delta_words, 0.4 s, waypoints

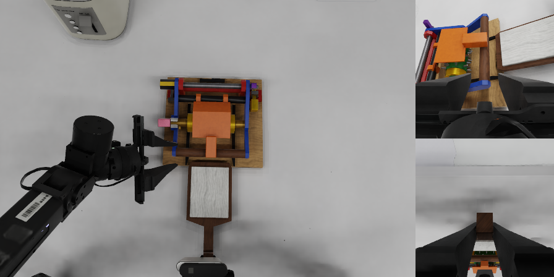R 4 716 -82, 1 83 56, -100 0 2, 20. L -69 676 130, 78 59 24, -2 40 -92, 40. Camera 759, 0 97 24, 100 0 0

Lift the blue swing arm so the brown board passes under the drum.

R right 0 close 20 L right 32 down 25 away 12 tipaway 0 open 1
